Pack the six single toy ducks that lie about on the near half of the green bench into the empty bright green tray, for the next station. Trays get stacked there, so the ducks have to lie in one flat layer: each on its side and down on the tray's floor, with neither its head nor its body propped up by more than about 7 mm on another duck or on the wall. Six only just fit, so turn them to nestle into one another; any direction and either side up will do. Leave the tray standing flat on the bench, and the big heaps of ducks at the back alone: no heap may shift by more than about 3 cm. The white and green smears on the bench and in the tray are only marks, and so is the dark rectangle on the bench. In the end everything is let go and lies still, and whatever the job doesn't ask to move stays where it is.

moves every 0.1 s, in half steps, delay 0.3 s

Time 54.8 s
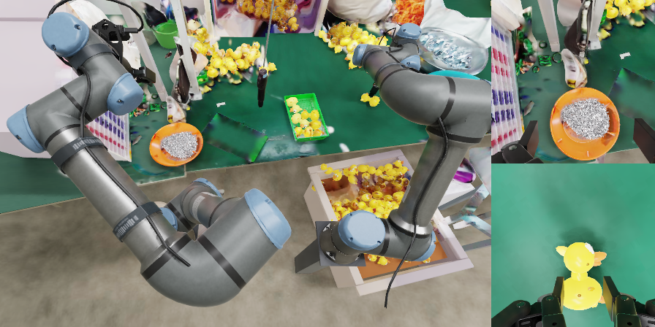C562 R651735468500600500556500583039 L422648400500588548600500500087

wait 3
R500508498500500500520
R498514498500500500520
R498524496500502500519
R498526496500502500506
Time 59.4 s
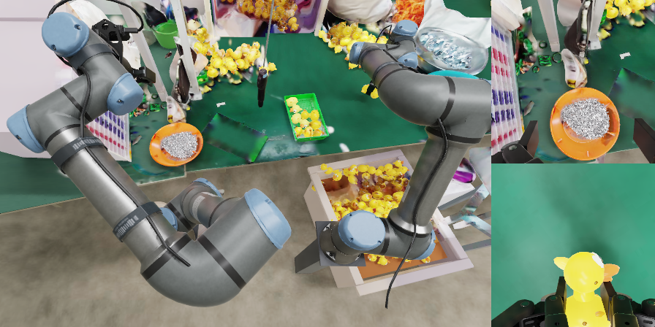C562 R642732468500600499557501582034 L422648400500588548600500500087

R252500454500508500490
R300500452500506500490
R371502464
R442500481
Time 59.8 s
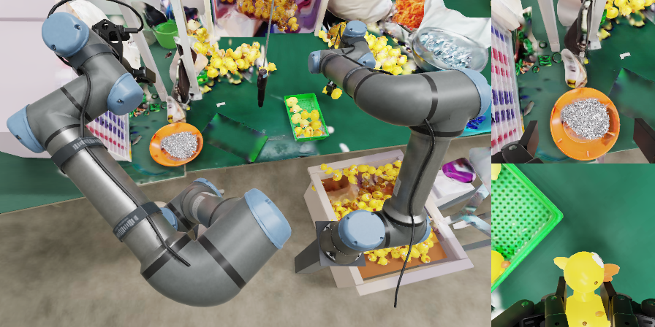C562 R595732466500600499561500579034 L422648400500588548600500500087

R487500494
hold
hold
hold
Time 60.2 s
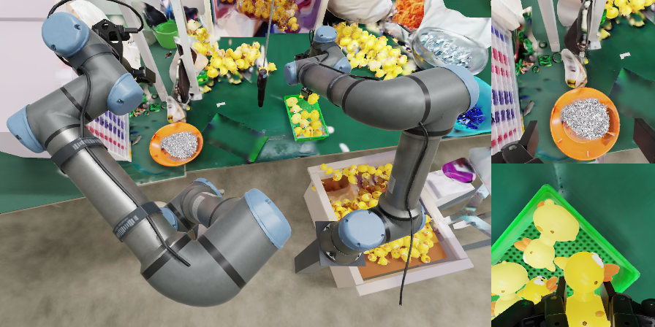C562 R574732460500600499562500578034 L422648400500588548600500500087

R500506500
R500512502
R500522502
R500530500
R500534500
R500534500
R500534500
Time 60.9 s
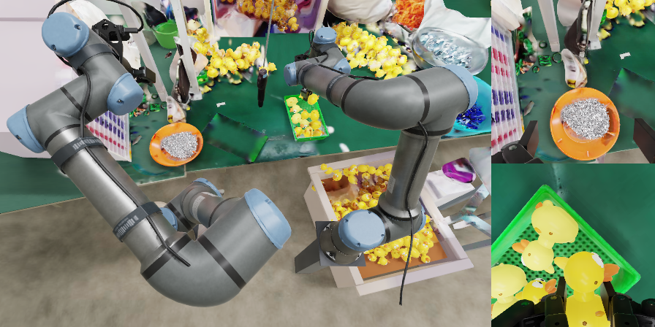C562 R574734461500600500562500578034 L422648400500588548600500500087

R500534498
R500532498
R500530498
R500524500
